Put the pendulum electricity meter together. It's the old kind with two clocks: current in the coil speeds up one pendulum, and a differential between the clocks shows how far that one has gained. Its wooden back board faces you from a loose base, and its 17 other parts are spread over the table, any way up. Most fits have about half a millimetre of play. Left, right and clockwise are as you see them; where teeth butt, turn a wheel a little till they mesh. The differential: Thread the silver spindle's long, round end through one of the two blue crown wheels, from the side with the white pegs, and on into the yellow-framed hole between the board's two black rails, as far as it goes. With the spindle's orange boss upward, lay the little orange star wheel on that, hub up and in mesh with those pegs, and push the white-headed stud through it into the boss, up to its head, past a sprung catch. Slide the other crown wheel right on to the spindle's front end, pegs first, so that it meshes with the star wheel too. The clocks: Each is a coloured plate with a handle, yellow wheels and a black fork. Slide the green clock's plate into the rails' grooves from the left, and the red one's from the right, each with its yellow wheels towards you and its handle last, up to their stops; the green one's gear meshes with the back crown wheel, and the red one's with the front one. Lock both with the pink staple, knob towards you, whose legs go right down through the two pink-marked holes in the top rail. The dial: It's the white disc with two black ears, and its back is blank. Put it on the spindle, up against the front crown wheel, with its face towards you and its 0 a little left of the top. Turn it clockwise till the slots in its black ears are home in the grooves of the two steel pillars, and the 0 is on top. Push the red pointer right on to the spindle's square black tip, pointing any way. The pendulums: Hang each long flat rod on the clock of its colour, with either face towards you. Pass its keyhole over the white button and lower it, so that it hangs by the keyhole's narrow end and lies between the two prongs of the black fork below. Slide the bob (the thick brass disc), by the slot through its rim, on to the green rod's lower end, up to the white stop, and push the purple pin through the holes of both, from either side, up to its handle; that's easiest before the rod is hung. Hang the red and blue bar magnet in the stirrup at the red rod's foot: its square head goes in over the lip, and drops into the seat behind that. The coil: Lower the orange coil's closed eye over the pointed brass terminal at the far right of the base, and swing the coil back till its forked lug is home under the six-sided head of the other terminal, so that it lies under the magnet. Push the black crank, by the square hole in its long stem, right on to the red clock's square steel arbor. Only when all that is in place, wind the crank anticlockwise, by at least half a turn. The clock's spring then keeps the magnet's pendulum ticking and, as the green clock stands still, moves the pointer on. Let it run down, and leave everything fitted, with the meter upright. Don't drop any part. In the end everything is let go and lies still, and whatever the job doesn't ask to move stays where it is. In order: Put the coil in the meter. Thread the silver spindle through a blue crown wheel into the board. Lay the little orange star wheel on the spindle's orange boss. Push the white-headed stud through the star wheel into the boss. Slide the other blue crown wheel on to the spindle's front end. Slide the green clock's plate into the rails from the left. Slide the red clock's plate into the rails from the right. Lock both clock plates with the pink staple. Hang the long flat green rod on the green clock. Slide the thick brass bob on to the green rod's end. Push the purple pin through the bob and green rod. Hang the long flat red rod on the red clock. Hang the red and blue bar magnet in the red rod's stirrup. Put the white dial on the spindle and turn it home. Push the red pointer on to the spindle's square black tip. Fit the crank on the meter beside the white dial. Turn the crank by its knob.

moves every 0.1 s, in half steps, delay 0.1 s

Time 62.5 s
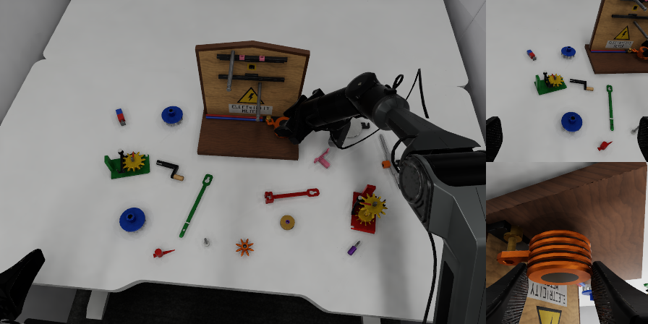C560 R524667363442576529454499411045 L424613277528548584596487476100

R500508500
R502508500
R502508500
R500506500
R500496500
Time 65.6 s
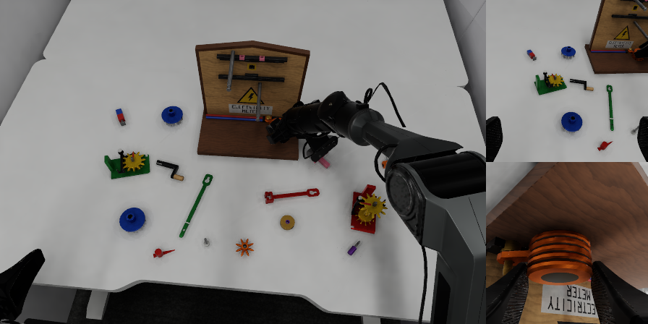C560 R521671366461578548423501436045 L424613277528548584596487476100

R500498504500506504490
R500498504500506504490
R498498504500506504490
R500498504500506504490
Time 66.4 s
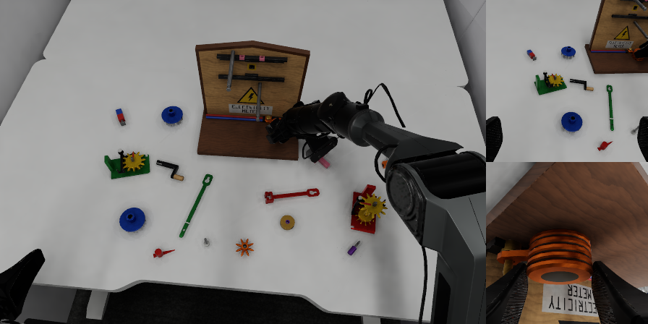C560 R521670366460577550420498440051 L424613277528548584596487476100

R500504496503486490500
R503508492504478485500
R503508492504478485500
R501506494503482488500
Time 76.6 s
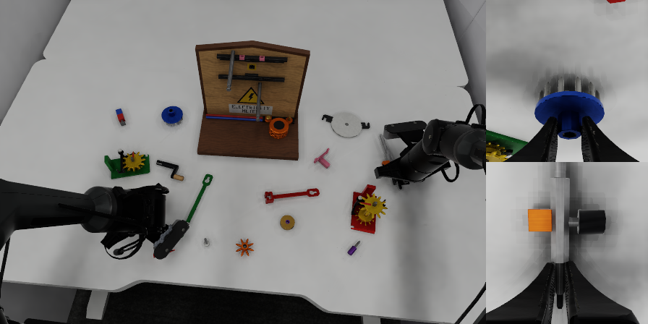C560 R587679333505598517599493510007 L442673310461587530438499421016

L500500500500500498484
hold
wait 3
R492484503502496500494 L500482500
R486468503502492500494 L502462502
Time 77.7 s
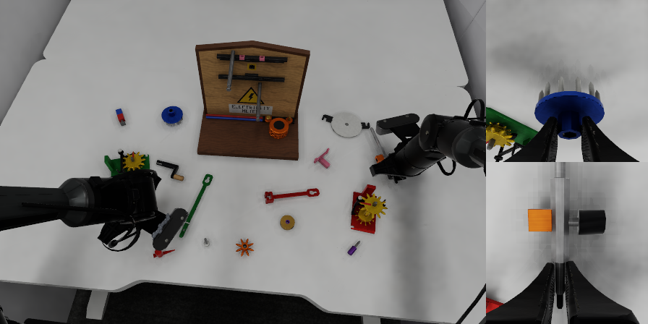C560 R580672335503598522597492523007 L444664309470592526446506416016

R369392520534426496494 L577390490490452425490
R365390517538424496494 L586380493491454418490
R366388505542424495494 L586366499495462416490
R367388496544426493494 L585354501497466418490
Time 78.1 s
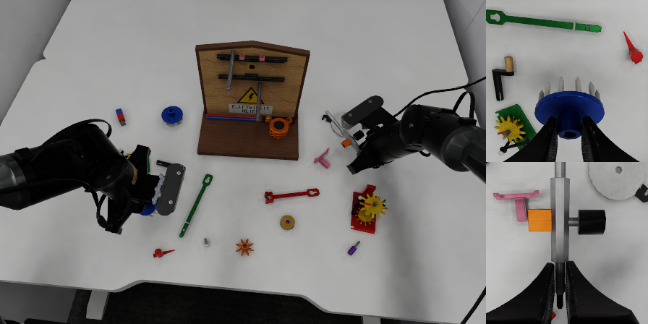C560 R560657337491593537580485558007 L456647309504598519477519405016

R370386484546426493494 L579346502500474422490
R371386476548428493494 L573342502504478423490
R376386465549428491494 L562350499505484431490
R379386457551430490494 L556356498507488437490
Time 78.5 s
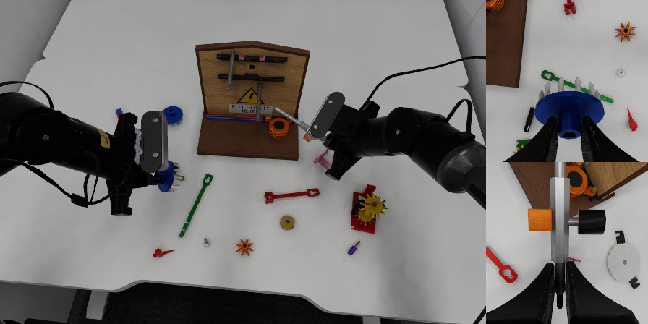C560 R538640334475583550549466580007 L467625309541588523503524403016

R394392451549438493494 L554378500509492449490
R406398448548444493494 L553396502507494457490
R424414452542454495494 L551434507505498473490
R439426456536462496494 L547464509504498483490
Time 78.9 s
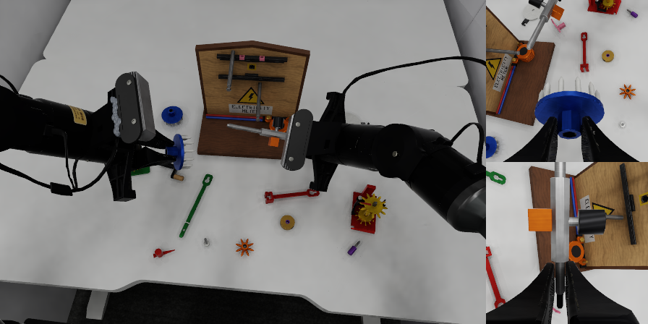C560 R521625325459571557516443581007 L475609310560575528514525404016

R458442468528474499494 L537480504501500490490
R471454477520482502494 L525486503501500494490
R485468490512492503494 L514484502
R492478497508496503494 L512482501
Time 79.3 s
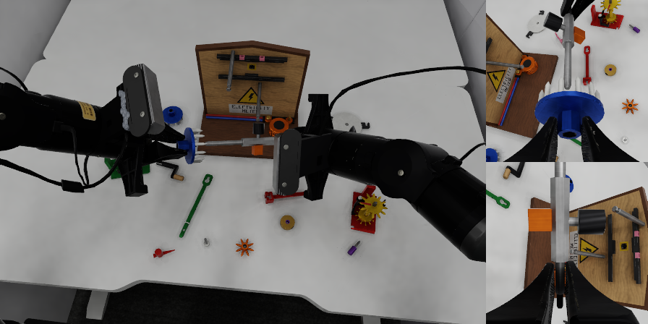C560 R514618320451564559502433574007 L478608310562573529515525404016

R496482500504500504494 L512482501
R498484500 L512484501
R498484500 L510486501
R498484500 L506492501
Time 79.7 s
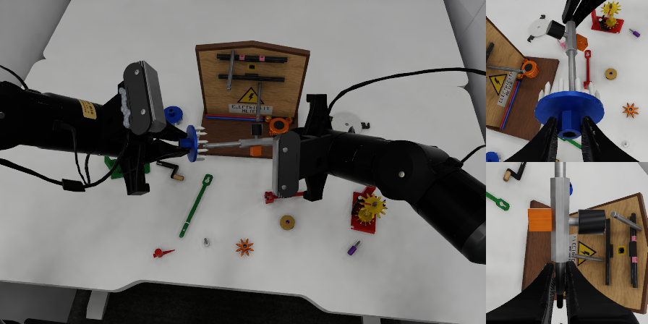C560 R513617319450563559500432573007 L479606310563572529515525404016

R498486502
R498490502
R498492502
R498494502
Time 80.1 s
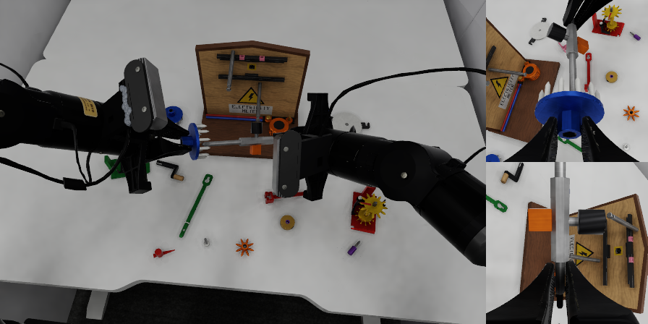C560 R513616319450562560501431573007 L480605311564571529516525405016

R498494502
R498496502
R500496502
hold
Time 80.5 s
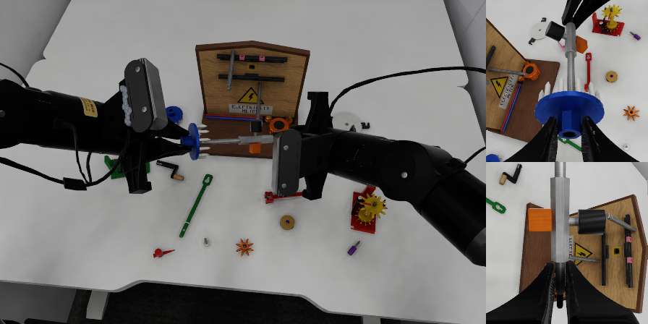C560 R513616319449562560502431572007 L480605311564571529516525405016

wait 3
L504502502
L508504503
L510506503502502500490
L512506503
L508504503
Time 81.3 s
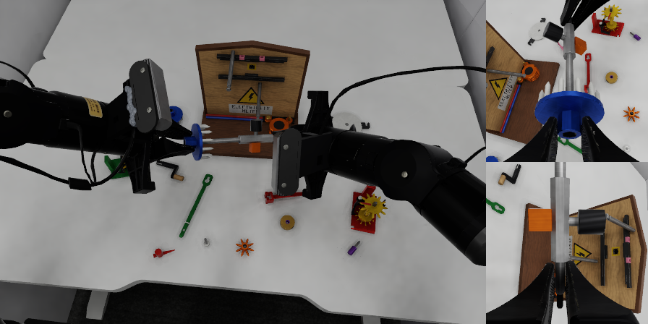C560 R513615319449562560502431572007 L481606311564571529515525405016

L504502502
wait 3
L500498500
L500496498
L500496498
hold
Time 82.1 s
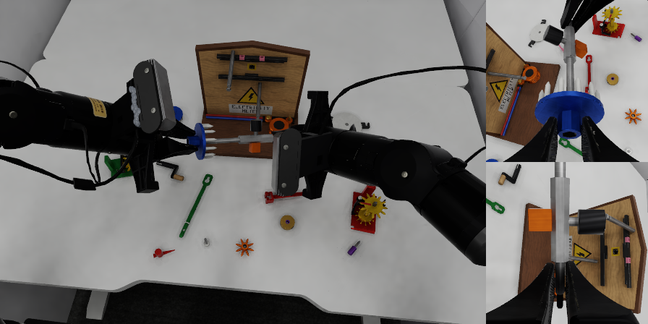C560 R513615319449562560502431572007 L482606311564571529515526405016

hold
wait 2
L500500496500498498490
hold
hold
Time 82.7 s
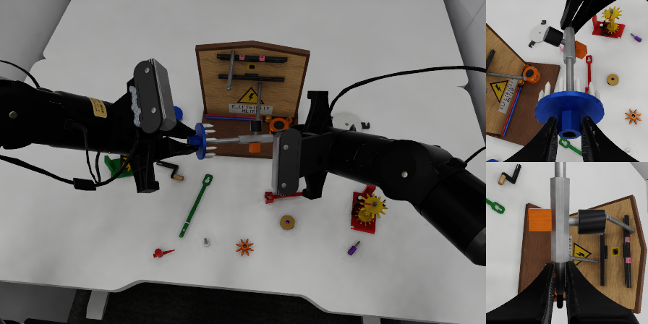C560 R513615319449562560502431572007 L482606311564571530515526405016

hold
hold
hold
hold
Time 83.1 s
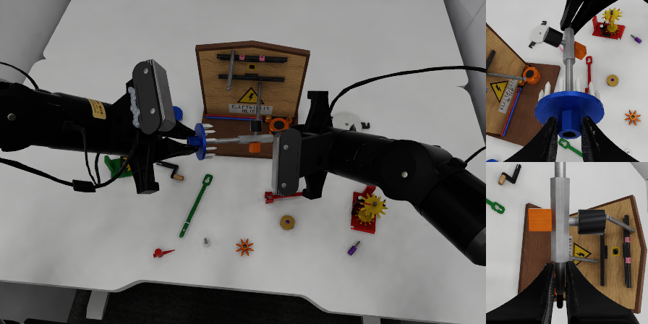C560 R513615319449562560502431572007 L482606311564570530516526405016

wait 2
L504502502
L506502501
L506502501
L508504503
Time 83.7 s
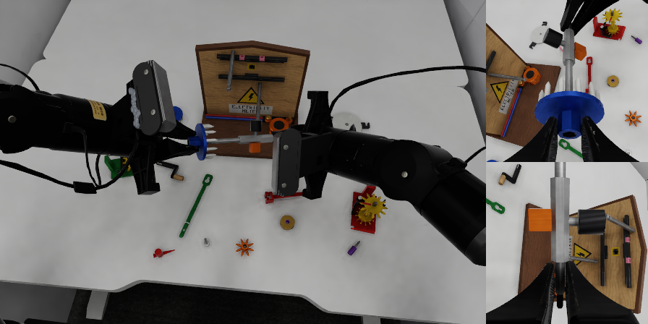C560 R513615319449562560502431572007 L482606311565570530516527405016

L509506505
L511506505
L513506505
L515506504498500502490
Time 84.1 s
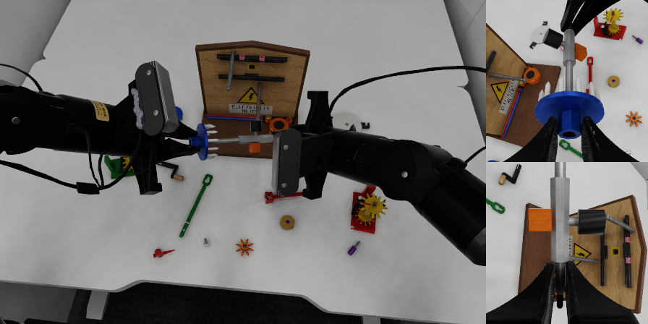C560 R513615319449562560502431572007 L483606311564570531516527405016

L513504505
L508502503
L506500503
L504500504
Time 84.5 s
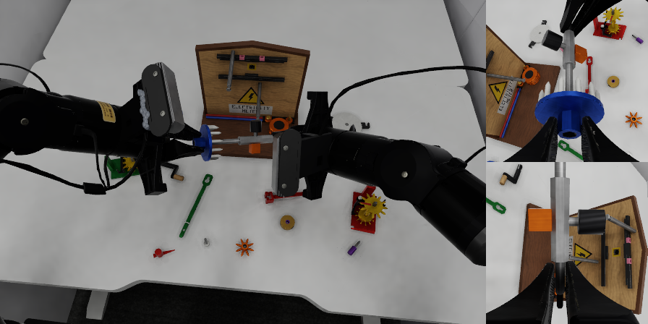C560 R513615319449562560502431572007 L484607311564571530516526405016

L504500504
L504500504
L504500504
hold
hold
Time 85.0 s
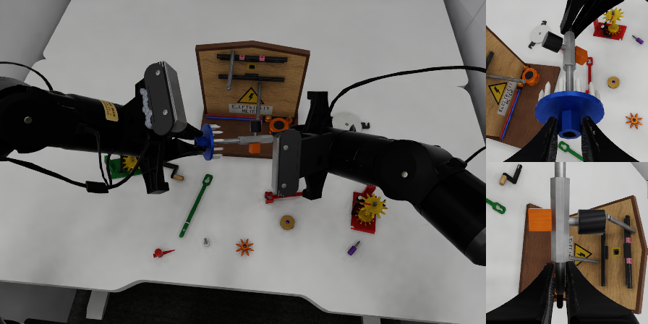C560 R513615319449562560502431572007 L485607311564571530516526405016

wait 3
L506502501
L517504504
L523506506
L525506505
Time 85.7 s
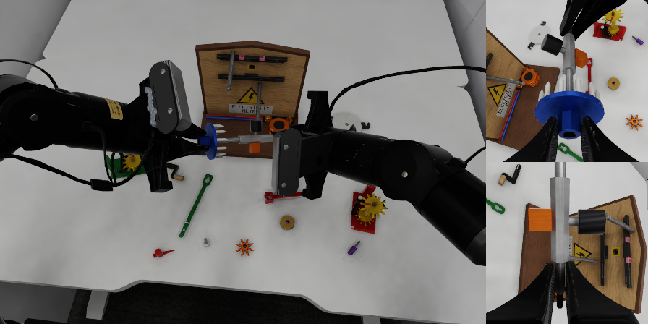C560 R513615319449562560502431572007 L486607312564571530515526405016

L525506505
L525506507
L525506507
L523504506
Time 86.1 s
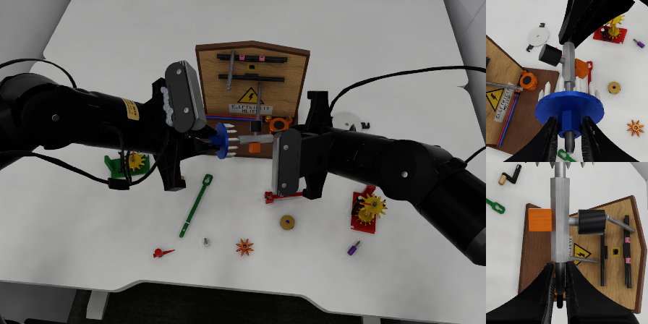C560 R513615319449562560502431572007 L490608313563572529515526405016

L519504504
L519504504
L519504504502500498490
L519504504
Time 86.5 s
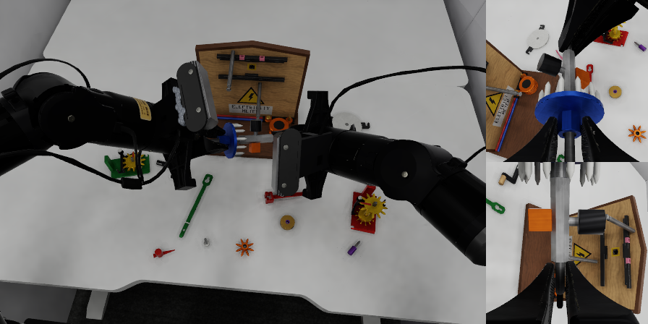C560 R513615319449562560502431572007 L493609313563572530515526405016

L515502504
L512502503
L508500501
L504500502
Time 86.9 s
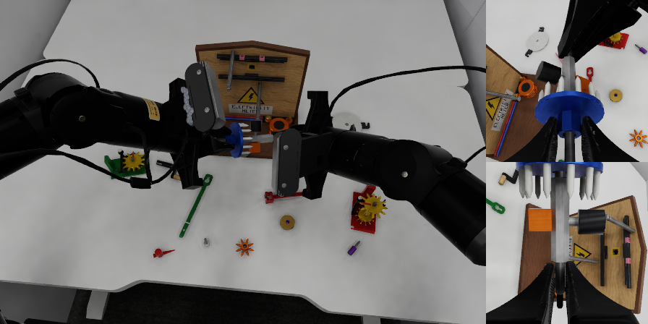C560 R513615319449562560502431572007 L495610314564571529515526405016

hold
hold
hold
hold
L502498500504500498490
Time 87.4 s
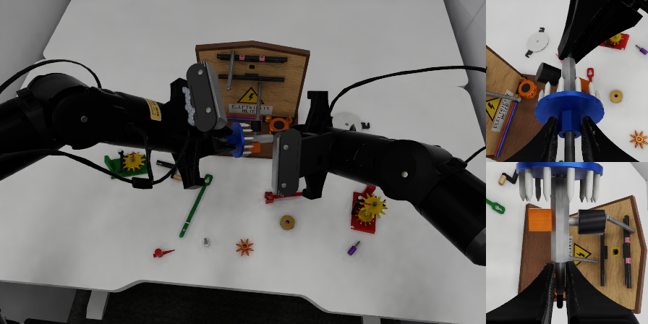C560 R513615319449562560502431572007 L495610314564571530515526405016

hold
hold
hold
hold
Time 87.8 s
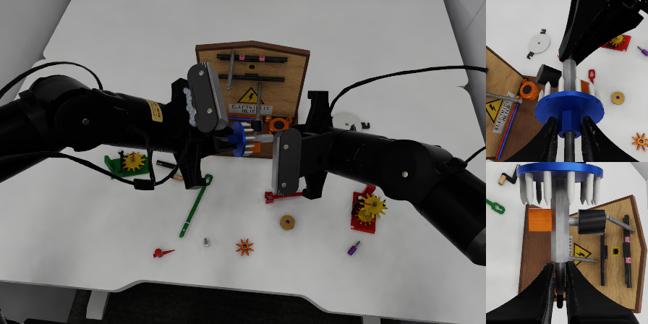C560 R513615319449562560502431572007 L496610314564570530516527405016

hold
L498500498500502500516
L498500498500502500516
L498500498500502500513
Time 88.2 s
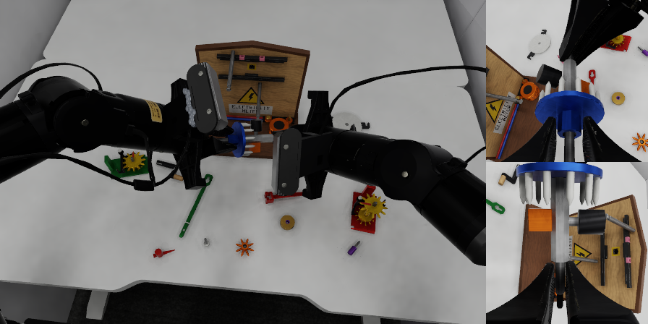C560 R513615319449562560502431572007 L495610314564570531516527405024

hold
hold
hold
hold
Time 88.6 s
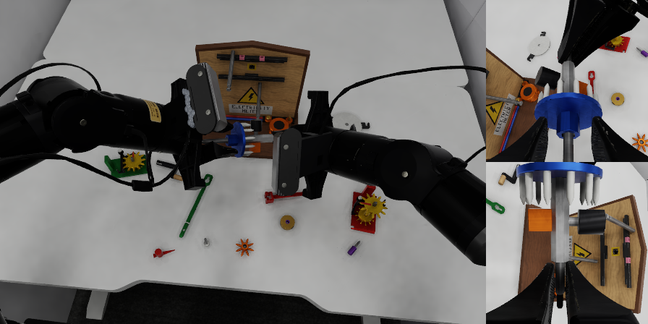C560 R513615319449562560502431572007 L496609314565570530515528405031

hold
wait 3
R498512496489504507494 L489494495
R493524495475508515494 L479488492
R484540486451518531494 L464480488
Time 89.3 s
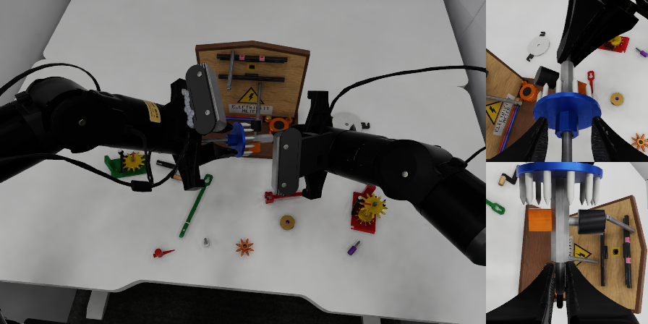C560 R513616319449562560504432573007 L495609314565570530515527405031

R478554478432524544494 L456474485
R471550475423530553494 L431464479
R467542473420532557494 L409454474500498500500
R463530476418532559494 L381472493510476499500
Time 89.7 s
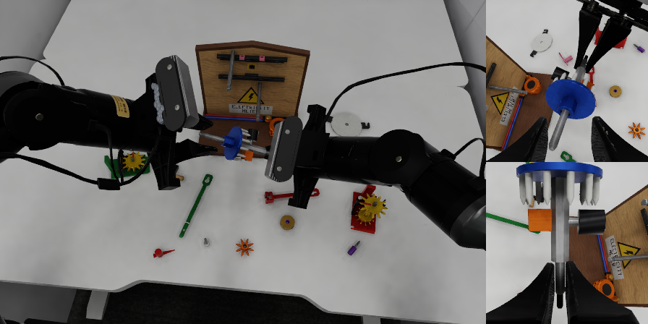C560 R510623316442568545526464589007 L487604312565569531516528405031

R461522478418532559494 L363496515520454496500
R460510482418530561494 L358528544529436493500
R460502486418530561494 L358540568537428492500
R461492496420528563494 L362542579542430493500
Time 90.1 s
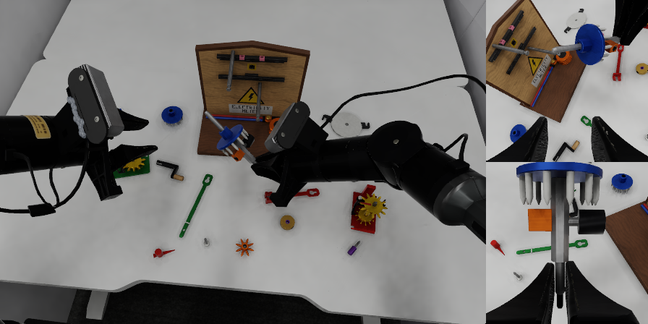C560 R504627313428563529548516586007 L465604313556564553538537415031

R464486506422528563494 L362540581544436493500
R472486521422530563494 L370542566542448495500
R479486532422530563494 L383546551540458494500
R489500549424530561494 L426554524528478483500
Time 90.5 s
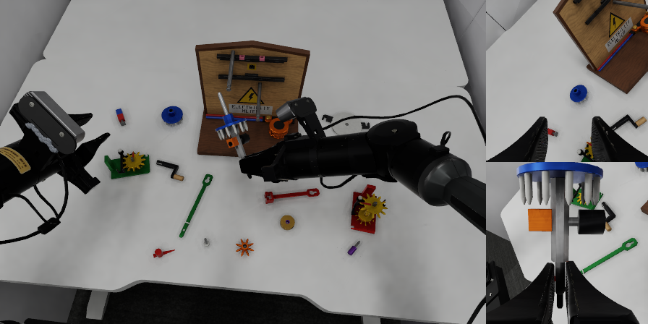C560 R499627316415548520550565558007 L442614324533549581564551443031

R497512561426530558494 L461554508521492476500
R499508544450520542494 L494538497512506477500
R506514554458518537494 L537532488499522456500
R509520567458518537494 L569532484491532437500
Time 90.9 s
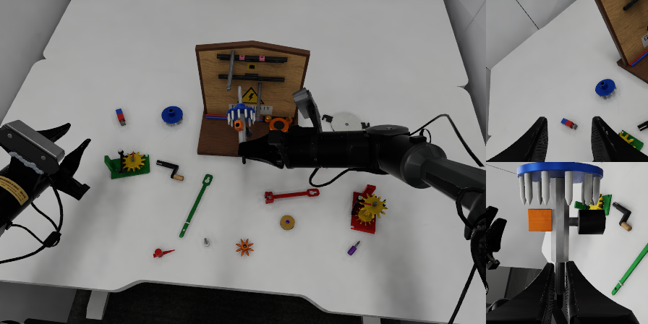C560 R499631325408533521537591520007 L433622326530536588574550455031

R513516583463516532494 L579520483486532423500
R514510589473510525494 L579504483485532419500
R510496571488504515494 L559492488487524433500
R506488552497498510494 L543486489490518447500
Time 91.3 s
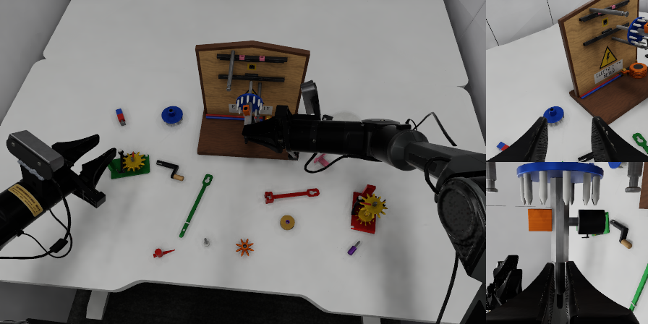C560 R501636339407525526526597498007 L444627324555526580579516440031

R502488522501496506494 L525490491493512469500
R498490504501494506494 L513498495496508484500
R497494492500492504494 L508502495497504494500
R497494490500492504494 L506504495
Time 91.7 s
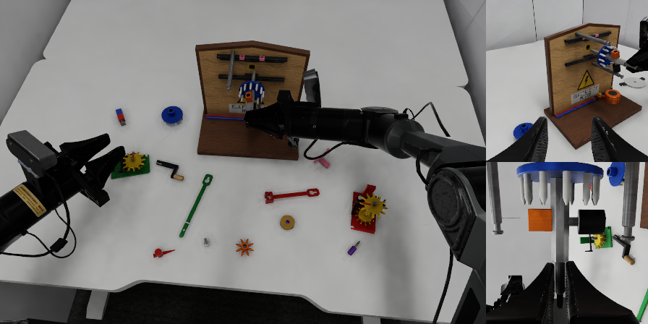C560 R502635345407524528524597496007 L447625323563518576577501436031

R499492490502494504494 L506504497
R499492490502494504494 L504502498
R499494492502496504494 L504502498
R500496496 L504502498
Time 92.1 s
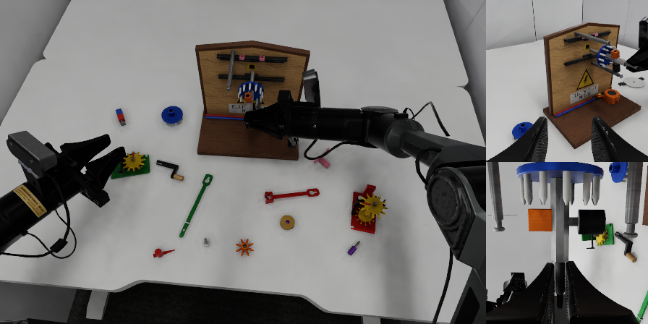C560 R502635344406523526523597497007 L447625323563518576577500436031

L504502498
hold
hold
hold
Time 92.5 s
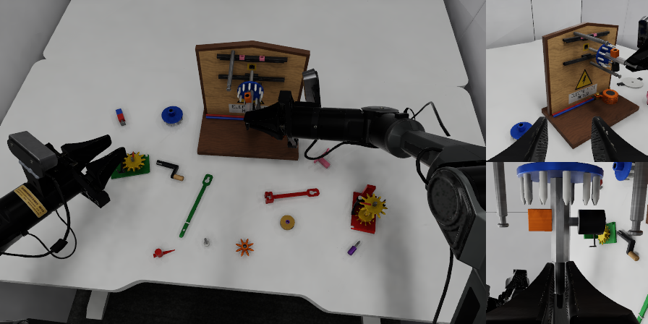C560 R502634344406522525522598498007 L448625323563518575577500436031

R500500504
R499498508
R499496512
R500494514
R499496510
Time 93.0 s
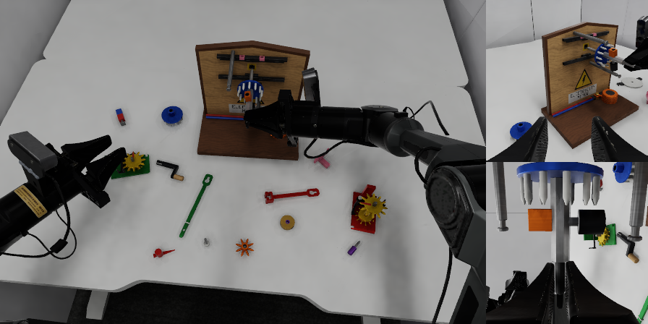C560 R502634345406522525522598498007 L448625323563518575577500436031

R501498506
hold
hold
hold
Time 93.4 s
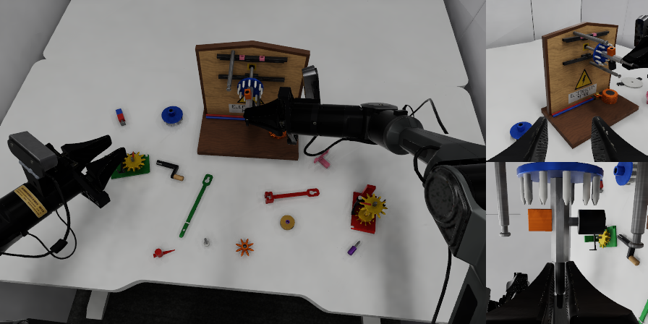C560 R502634346406522525522598498007 L448625323563518575577500436031

hold
R500498504
R501500506
R501500508
R501500508
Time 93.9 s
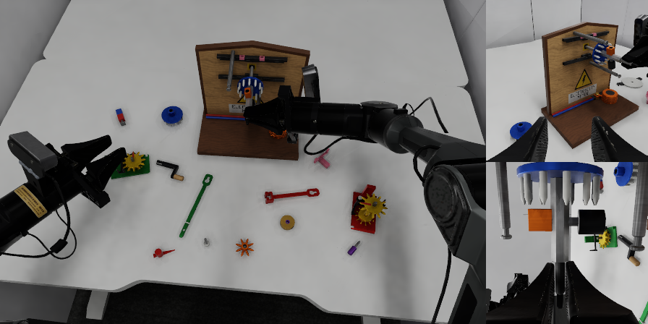C560 R502634346406522525522598498007 L448625323563518575577500436031

R501500508500498498494
R501500508
R501500508
R501500508
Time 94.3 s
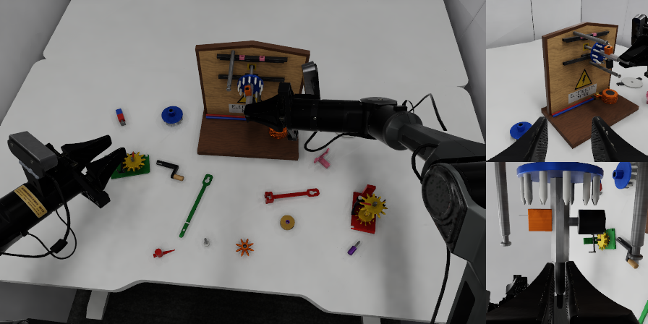C560 R502634348406522525523597498007 L448625323563518575577500436031

R500500504
hold
hold
hold
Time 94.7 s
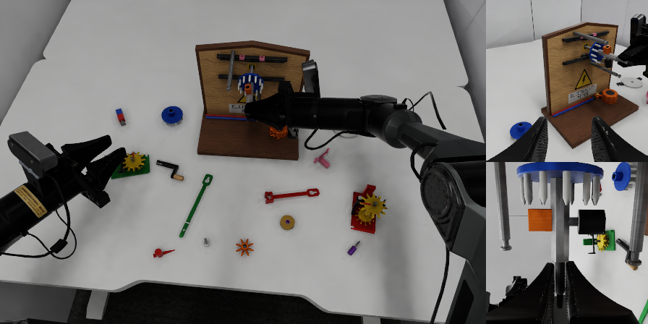C560 R502634349406523524523597498007 L448625323563518575577500436031

R501500506
R502500514500500498494
R502500518
R502500518
R502500518500500496494
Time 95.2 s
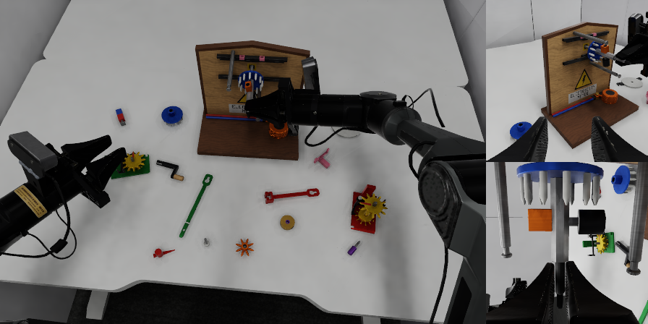C560 R502634351406523524523597498007 L448625323563518575577500436031

R502500518
R500500520
R500500520
R500500514
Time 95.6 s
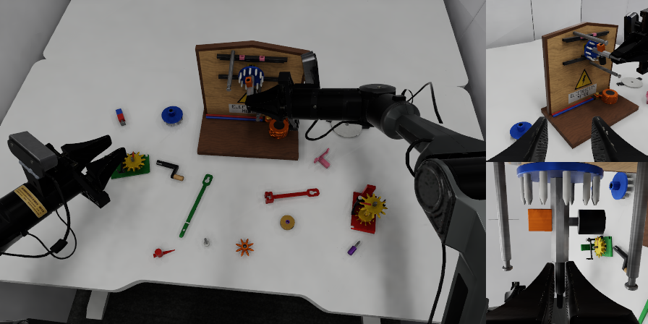C560 R503634354406524524525597498007 L448625323563518575577500436031

R499500508
R499500506
R499500506
R499500506
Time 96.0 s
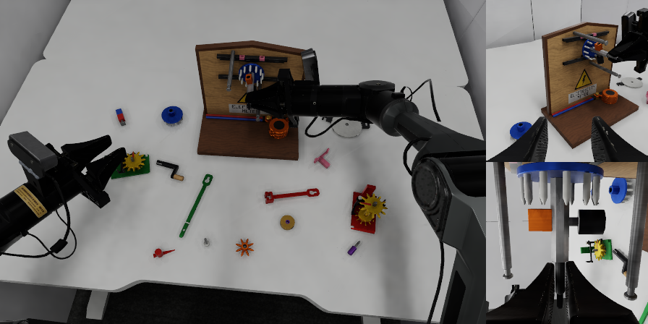C560 R503634355406524524525597498007 L448625323563518575577500436031

R498500504
hold
hold
hold
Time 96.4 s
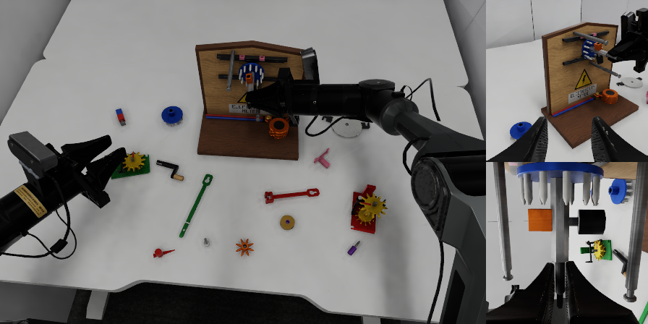C560 R503634355406525524525597498007 L448625323563518575577500436031

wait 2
R500500504
R500500504
R500500504
R502500504
R502500504
hold
R500500502500500498516
R500500502500500498516
R500500502500502500512
R502506500
R502506500
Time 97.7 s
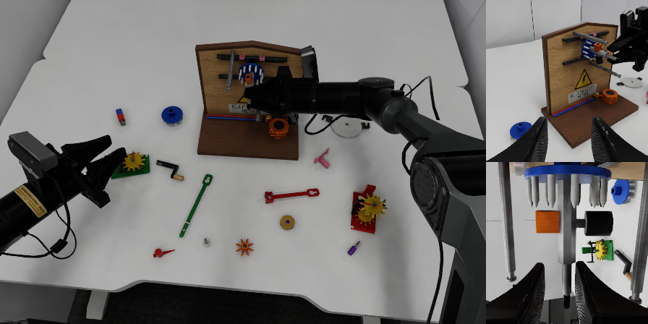C560 R502633356406524523525597498021 L448625323563518575577500436031

R502506500
R502506500
R502504500
R499500494
R497498492
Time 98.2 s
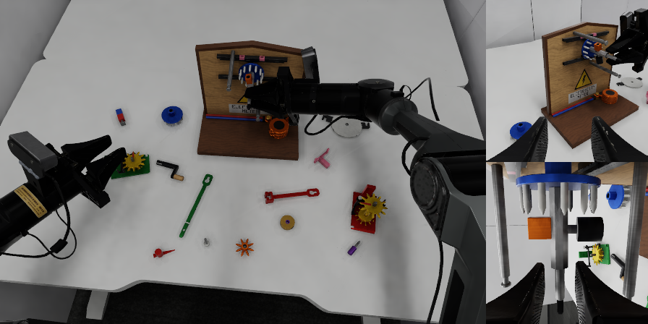C560 R503634357407525525526597498021 L448625323563518575577500436031

R497496494
R497496494
R497496494
R498496496
hold
